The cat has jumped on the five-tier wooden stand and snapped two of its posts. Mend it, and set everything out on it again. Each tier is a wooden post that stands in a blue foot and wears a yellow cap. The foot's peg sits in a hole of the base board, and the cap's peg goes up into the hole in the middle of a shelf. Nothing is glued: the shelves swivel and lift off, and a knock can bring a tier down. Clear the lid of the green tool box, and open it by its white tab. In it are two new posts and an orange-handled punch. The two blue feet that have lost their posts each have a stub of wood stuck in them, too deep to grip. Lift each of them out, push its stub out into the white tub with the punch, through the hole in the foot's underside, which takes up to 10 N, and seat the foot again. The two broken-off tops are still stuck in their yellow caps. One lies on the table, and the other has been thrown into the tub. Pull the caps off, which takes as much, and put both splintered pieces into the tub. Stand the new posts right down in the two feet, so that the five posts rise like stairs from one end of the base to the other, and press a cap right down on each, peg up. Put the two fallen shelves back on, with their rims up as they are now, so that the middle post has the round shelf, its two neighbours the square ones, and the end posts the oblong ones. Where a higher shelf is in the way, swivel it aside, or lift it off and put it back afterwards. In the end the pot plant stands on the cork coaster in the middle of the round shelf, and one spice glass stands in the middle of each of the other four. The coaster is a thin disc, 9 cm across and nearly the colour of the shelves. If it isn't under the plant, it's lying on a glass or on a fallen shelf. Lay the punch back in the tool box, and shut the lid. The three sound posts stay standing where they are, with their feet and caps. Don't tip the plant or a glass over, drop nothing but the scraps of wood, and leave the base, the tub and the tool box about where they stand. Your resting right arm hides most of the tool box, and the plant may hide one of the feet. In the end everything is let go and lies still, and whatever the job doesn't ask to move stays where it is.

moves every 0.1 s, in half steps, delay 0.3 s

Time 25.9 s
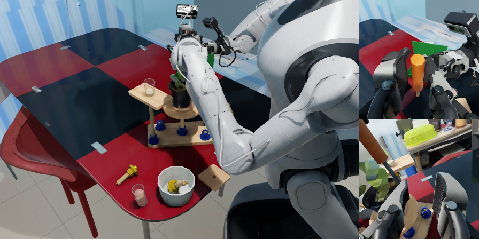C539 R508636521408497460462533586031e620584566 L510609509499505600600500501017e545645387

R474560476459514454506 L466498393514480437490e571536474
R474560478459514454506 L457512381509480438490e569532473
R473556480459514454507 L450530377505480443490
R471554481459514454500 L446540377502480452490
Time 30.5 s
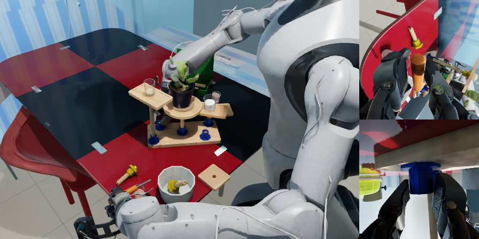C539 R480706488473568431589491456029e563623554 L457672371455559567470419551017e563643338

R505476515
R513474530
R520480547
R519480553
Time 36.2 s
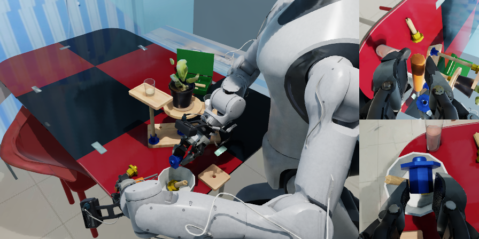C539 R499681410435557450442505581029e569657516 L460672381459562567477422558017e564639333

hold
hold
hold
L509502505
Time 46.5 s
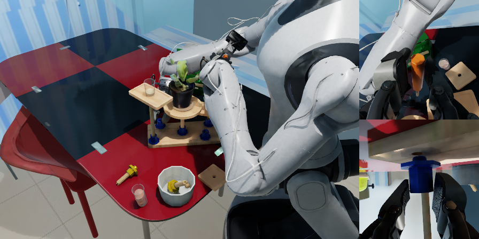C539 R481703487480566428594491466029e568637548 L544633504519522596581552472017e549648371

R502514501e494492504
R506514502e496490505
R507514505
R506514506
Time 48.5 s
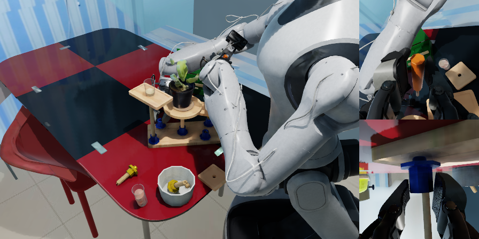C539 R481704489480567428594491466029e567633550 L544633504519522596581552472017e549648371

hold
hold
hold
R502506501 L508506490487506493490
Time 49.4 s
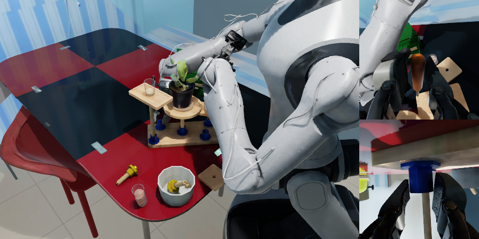C539 R481706488480567428594492466029e565632550 L547636501527531591582542461017e546646372

R501502503502500501515
R496494499
R508482520
R514472545
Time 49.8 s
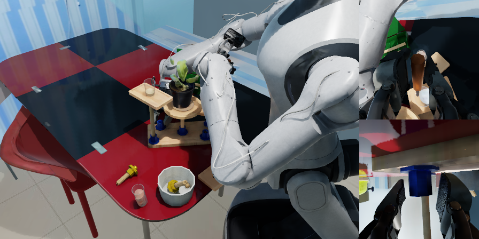C539 R481707489481568429594492466042e565630551 L547636499532538587581536454017e539640372

R529458580503502516500 Le484482490
R541446595503502533500 Le481478489
R580438592503490535500
R606434578500478532500
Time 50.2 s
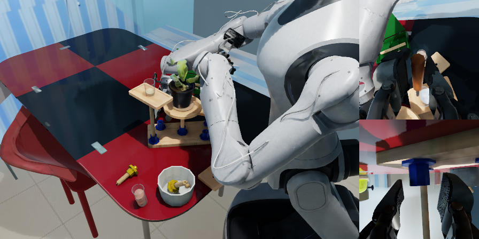C539 R483703494479567429594494467044e568627555 L547636499532537587582536454017e539640371

R612420548496468524493
R612412531496464518493
R602398504493464514491 Le484480492
R598394492492466512495 Le482480492
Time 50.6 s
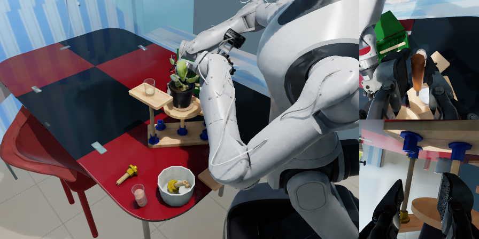C539 R498689509472560425596517477044e586613566 L547637499532538587581536454017e537638370

R596390481489466513500
R595390478489466513500
R593396477491468514500
R590398479491470514500
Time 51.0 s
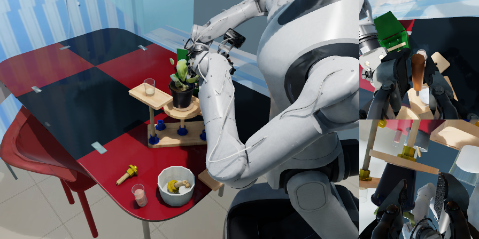C539 R519669509487554417596527502035e597597570 L547636499532538587581536454017e535636369

R574420483492478510500
R555440489493484508500 Le489486494
R530468493496492505500e513466492 Le489486496
R510488497e502478494
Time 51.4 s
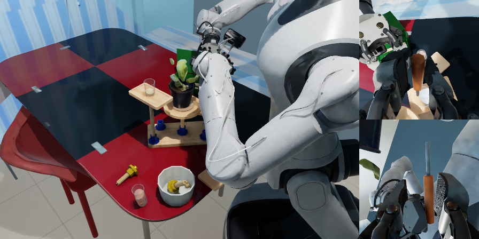C539 R536649504502548412591536521035e606584569 L547636499532538587581536454017e535635369

R505498498
R505498498
R505496498
R503496497
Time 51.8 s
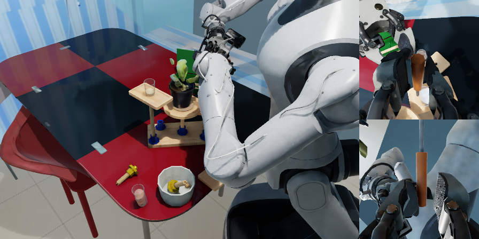C539 R541643504505547412588539526035e609578568 L547636499532538587581536454017e534634369

hold
hold
hold
hold
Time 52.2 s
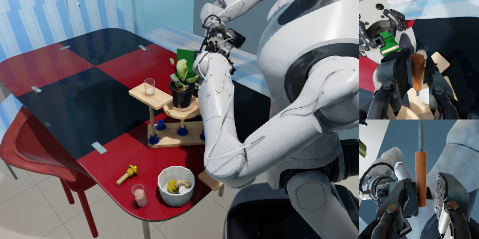C539 R541643503505547412588539526035e609578568 L547636499532538587581536454017e533634369

hold
R500510481
R501520462500500500495
R503520456498498499495
R502518463
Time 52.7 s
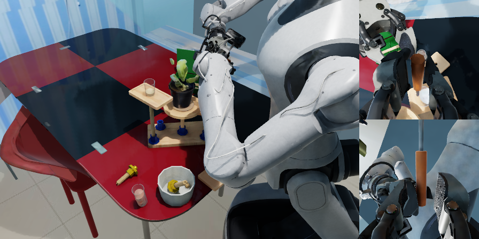C539 R541643503505546412589539525035e609578568 L547636499532538587581536454017e533634369

R503514473
R503512478
R502506488
R502502494
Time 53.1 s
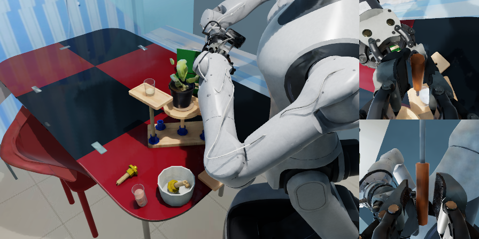C539 R541647496505546411588539525030e607581568 L547636499532538587581536454017e533634368

R500502500500500500470
R500502500502500501470
R500502500502500501481
R500502500500500500483
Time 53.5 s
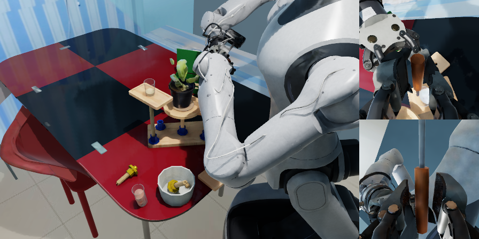C539 R542648494505546411588539526025e607582569 L547636499532538587581536454017e533634368

R500500500500500500483
R499500502500500500483
L502500501500500500516
L503500499500500500516
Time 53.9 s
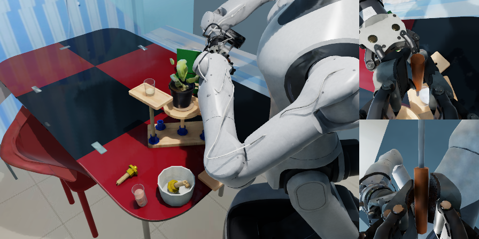C539 R542648494505546411588539526017e607582569 L547636499532538587581536454017e533634368

L500500500500500500513
L500500500
L491492478
L483482458
L474488446499488497500
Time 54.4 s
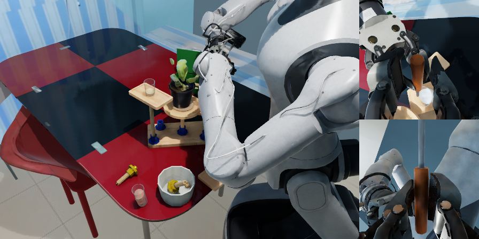C539 R542648494505546411588539526017e607582569 L548636499532538587581536454031e533633368

L475498445498476495500
L481552445495468490500
L484598450496464486500
L491628452493466483510
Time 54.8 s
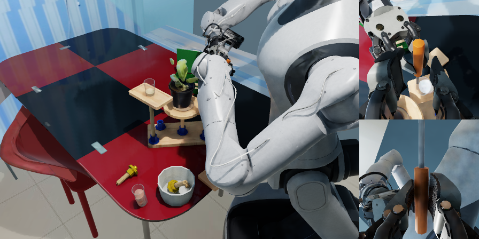C539 R542648494505546411588539526017e607582569 L544634491528538588585534459031e535633360

L498628457491468482510
L499626460491468484510
L499628461491466484505
L492632461491466484500e579530479
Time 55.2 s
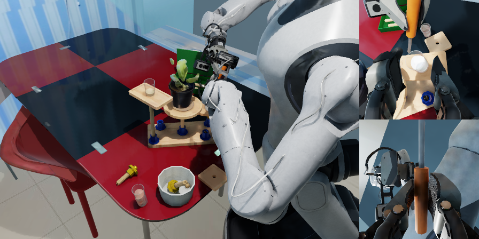C539 R542648494505546411588539526017e607582569 L539652482508539592595526481036e548639347

L490632463491466484500e576530489
Re494490498 L479624469493464485500
Re494488498 L473616474493464485500
L478590484493472489500
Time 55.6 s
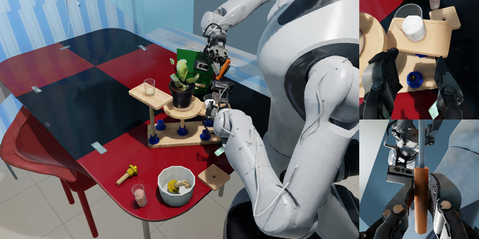C539 R542648494505546411588539526017e607582569 L537677475490543590599516504043e562645342

L484568490494480492500
L492532497499490496500
L501514498
hold
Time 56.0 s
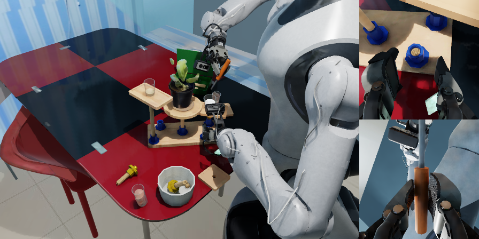C539 R542648494506546411588539526017e606581569 L532697470474549583596508525043e571649343

hold
hold
hold
R500488494502494505490 L492512516
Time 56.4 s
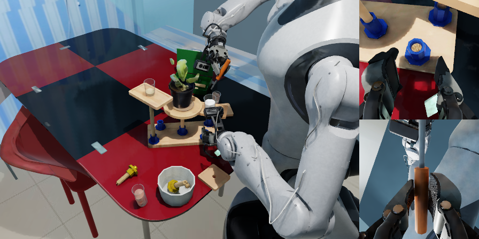C539 R542648494506546411588539526017e606581569 L531700470472549583596507528043e572650344

R502476488505486510490 L484524535
R505458479506476519490 L484524539
R508448471507470524490 L490520535
R506442466510466527490 L495516528
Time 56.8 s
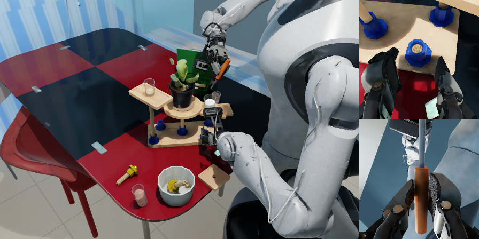C539 R542647493507547412587540528017e606581569 L530701472472549582596507528043e572651346

R505440461511466529490 L497512522
R502442458510466531490e470536507 L500506511
R500448458510464531490 L501502504
R498458457508464532490 L502500501498500499460
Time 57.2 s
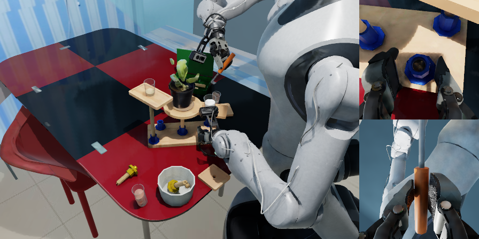C539 R543637489516555418572550548017e604584569 L528705478472549582596507529043e570653353

R495462454505466534490 L502500501498500499460
R493470453507466534490 L504500501500502500468
R491478454509466535490 L502502501500502500471
R485488457510464539490 L502494501498500499471
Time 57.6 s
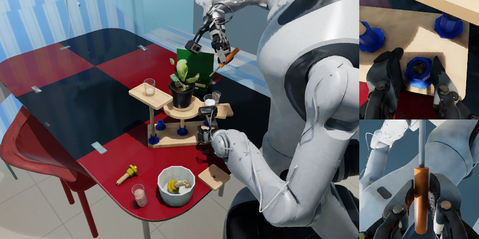C539 R543629482522565427547558566017e596594570 L527705479471549582595507529031e569653354

R485494457508464539490 L501486503498500499471
R484508461507468534490 L504478495
R484516461505468534490 L505472487
R482526462505466534490e450492485 L515476458503498499490
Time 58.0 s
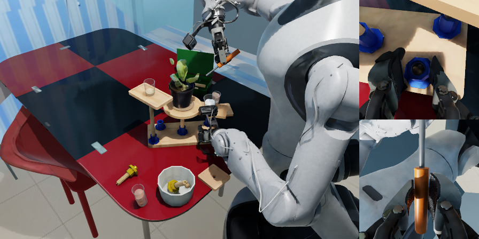C539 R540626474521574436516562577017e582600568 L528705479472550582596507528029e569653353

R481534464505466534490e455486484 L521480433504496495490
R475542468507468534490 L514484431514482477490
R476546466508468532490 L502480441525470460490
R475550464508468530490 L485476446529466453490
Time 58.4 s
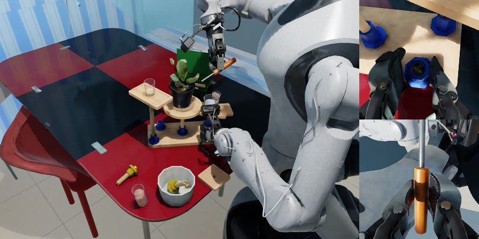C539 R536630467515581443484559579017e571602565 L530701473472550582596506529028e571652348

R475550462510468531490 L473472444529464453490e556488469
R473552463511466529490 L462468444530462456490e554488474
R473552463513466528490 L462466444530462456490
R472550465514466526490e444486461 L458466443529464455490
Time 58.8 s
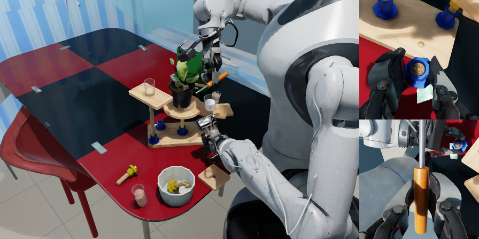C539 R530639461507587451454546576017e562602561 L530698461469544584585473545028e580648338

R475546464517466525490e444478459 L457466442530464456490
R471544469519466526490 L457466441530464456490
R473542467519464524490 L459468441531464454490
R474542472518464521490 L459468441530464456490
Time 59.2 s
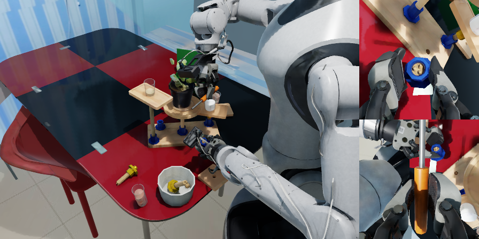C539 R524650454499592460429528565017e552602554 L522692450461538584556438555028e589645334

R474540472518462521490 L461470442530464456490
R476536477519462519490e458470451 L461470442532466456490e542494500
R479532476519462519490e460464450 L459470441534466457490e542498506
R479524480519466519490 L457472441535464455490
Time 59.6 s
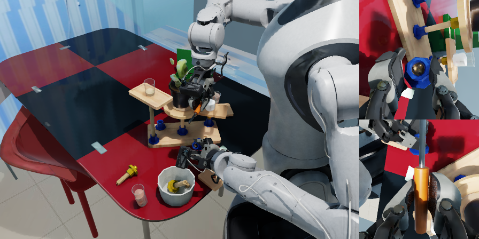C539 R518658449492595471412507547017e542600545 L514687439451535580516413547028e595642331

R486520480518468515490 L457472441535466455490
R491512482515474512490 L458472443534468459490
R494508481513478511490e478464459 L456476444533470461490
R497506480508486507490e483464464 L465482456527476471490
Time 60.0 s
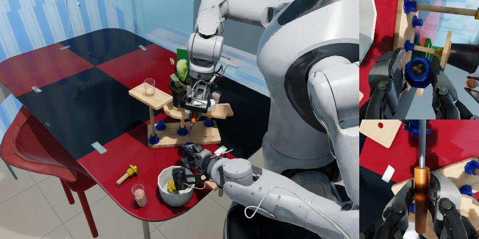C539 R514664445486597480403491523017e535595536 L507682427443534575475406524028e603642331

R495504479505494504490 L470486464520482479490
R496502488 L485494482510490489490
R498500495 L492492493e507506511
R498500499 L500494500
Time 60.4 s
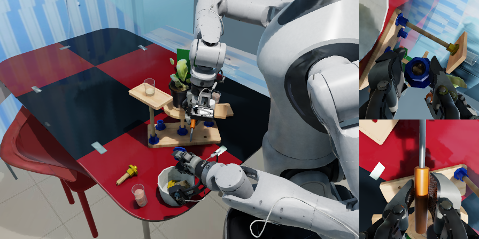C539 R513666441483598486402484510017e531591529 L499679417438534571449414497028e606642334

L499494502
L499492502
L499492502
L499494502
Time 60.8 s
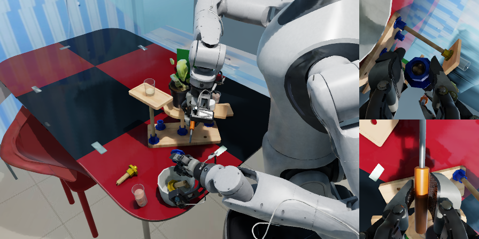C539 R512666440483598486402484509017e531590527 L498679415437535570447416494028e608643335

hold
hold
R484510503
R468520506
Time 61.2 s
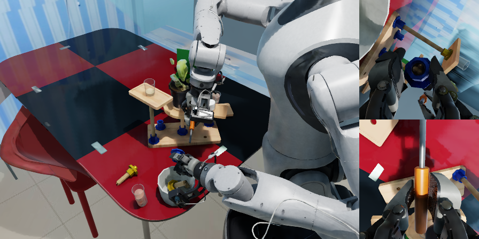C539 R512666440483598486402484509017e531590527 L498678415437534570447415493028e608643335

R459526507
R459528507
R471522498
R482516492e492494480
R493510485e491490478
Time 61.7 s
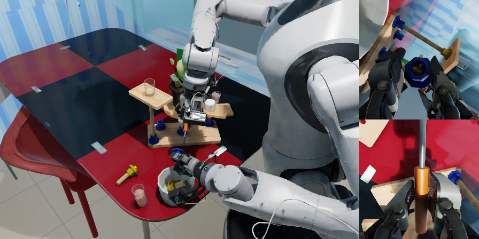C539 R506669441483597486402484509017e530591527 L498678415437534570447415493028e608643335

R495506485
R498504487
R500502487
R500504487
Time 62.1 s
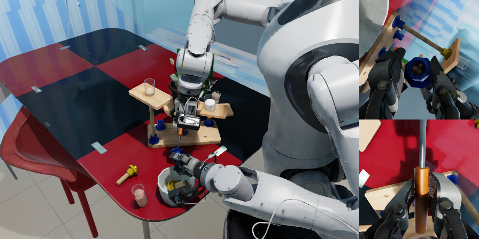C539 R503672440483598486402484509017e529591524 L498678415437534570447415493028e608643335

R500506483
R500506477
R499508472
R498508470
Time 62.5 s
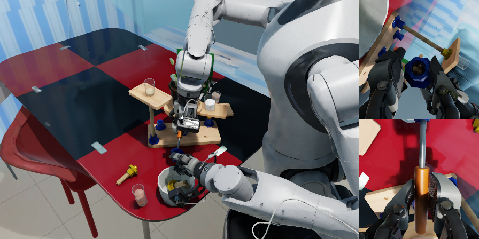C539 R502673437482598486402484509017e528591521 L498678415437534570447415493028e608643335

R499508466 L503500503
R499508466 L503498503
R499506466
R499504478
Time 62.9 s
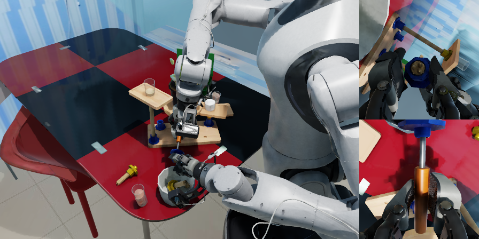C539 R502674433483598487402484509017e527592517 L498678415437534569447415494028e608643335

R501502492
hold
hold
hold
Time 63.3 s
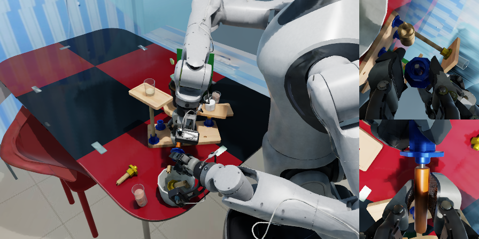C539 R501675428483598487402484509017e526593512 L498678415437534570447415493028e608643335

hold
hold
hold
R503494520
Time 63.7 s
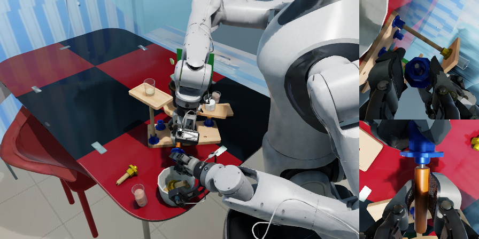C539 R501676428483598486402484509017e526593514 L498678415437534570447415493028e608643335

R504490542
R505486557
R505486559
R515466565498510499490
R522446569494522500490
R532414566487532500490
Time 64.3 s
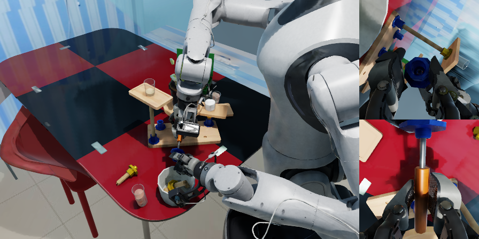C539 R502674435483598486402484509017e528592521 L498678415437534570447415493028e608643335

R537392564483538500490
R534380561480538502490 L506502513493506508490
R529378563480538503490 L513502528486512516490
R523384574479538505490 L524506547478520526490
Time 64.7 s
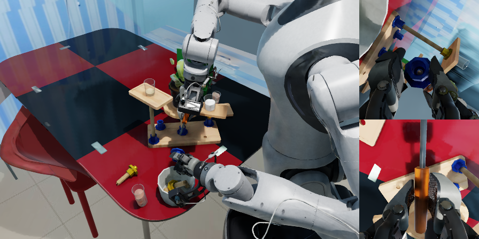C539 R508661448482597483405487527017e536588536 L498678415437534570447415493028e608643335

R518388582479536505490 L527506556472526532490
R509404601479538505490 L530512559470530536490
R503416611478538507490 L528512561472530539490
R500444627481540506490 L528520559470530536490
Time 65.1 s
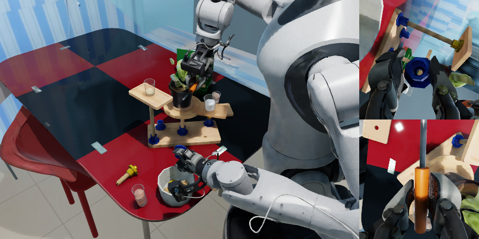C539 R515636463475593474417493556017e555583555 L502680423440534572463408513028e605643334

R497462635483540507490 L528520559472530537490
R498490639487538506490 L526520558472530539490
R498510639490538505490 L527522556472530539490
R499534635494538500490 L524520557473530539490e471516517
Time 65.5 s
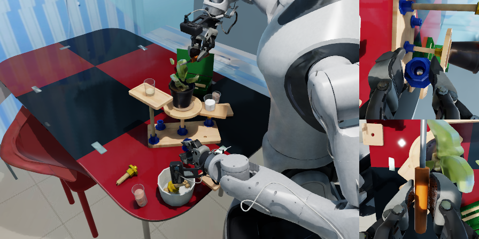C539 R515624483466589470432498573017e578587567 L507682433446534577491407534028e599644333

R501552632496536499490 L523520557474530538490e472518520
R505568625501534498490 L524520557474530538490
R509578620504534495490 L524520557473530539490
R512588610505534493490e568482481 L524520557473532539490
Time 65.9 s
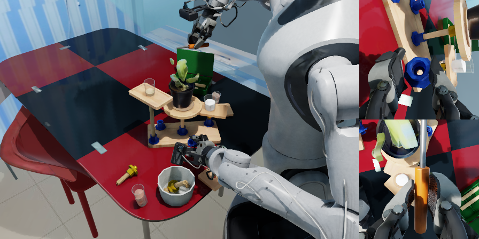C539 R514627510456586475452501588017e604595570 L512686444453535581526418551028e593646335

R514594605507532492490e555470483 L526518558475532540490
R523606603512532489490 L524518557475530540490
R523608599512532489490 L526520558476530538490
R526608594512530489490 L524520557475530540490
